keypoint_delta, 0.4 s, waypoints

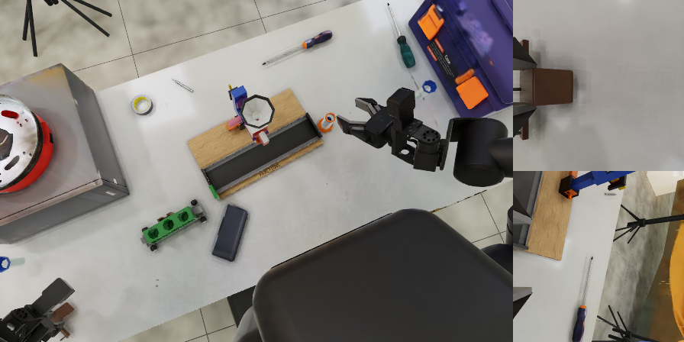R 236 701 288, -57 53 62, 74 0 68, 61. L -552 856 -251, -13 98 -17, 77 -1 -64, 31. Camera 893, 0 98 19, 100 0 0

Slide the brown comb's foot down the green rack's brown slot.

R500500500503500503497500497 L576447547429496538489492507
